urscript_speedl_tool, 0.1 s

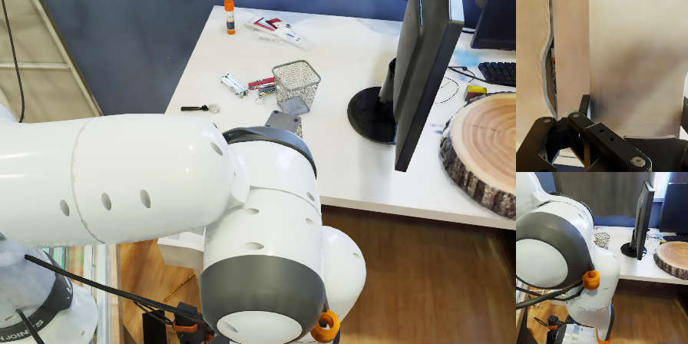R -59 859 457, 0 15 99, 1 -99 15, 81. Camera 745, 0 77 64, 100 0 0

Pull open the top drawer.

speedl(in_tool([0.018, -0.022, -0.126, 0.00, 0.00, 0.00]), a=5)
rq_move(50)
